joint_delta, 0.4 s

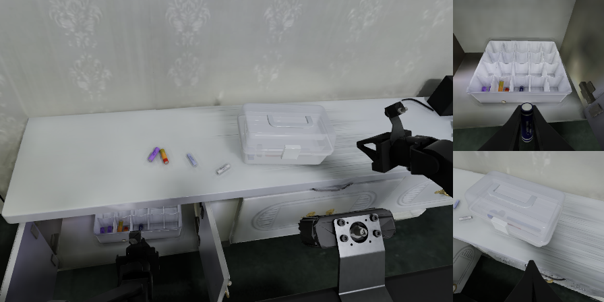R joints -86 81 93 -134 -87 -33 30, 506 -286 517, 77 27 -58, 34 -94 1, 0. L joints 22 -47 -79 101 74 50 23, 501 243 187, 91 -6 -41, -6 -100 2, 12. Torso joints 274. Base. Camera 81 193 1022, 64 -23 -73, -21 -97 12

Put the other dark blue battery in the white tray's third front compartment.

L535597531267491367492488
